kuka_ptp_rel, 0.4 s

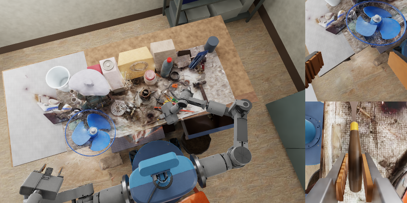R joints 4 63 -81 95 66 -45, 351 -126 26, -3 37 -93, 100 8 -1, 14. L joints -104 6 -115 -125 132 -9, 213 492 420, 55 -3 -83, -50 -81 -30, 68. Camera 175 3 1348, 23 -7 -97, -28 -96 0

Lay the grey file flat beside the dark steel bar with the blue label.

R: PTP_REL {A1 -0.72, A2 0.35, A3 0.88, A4 0.07, A5 -0.09, A6 -0.65}
R: GRIP(27.5)
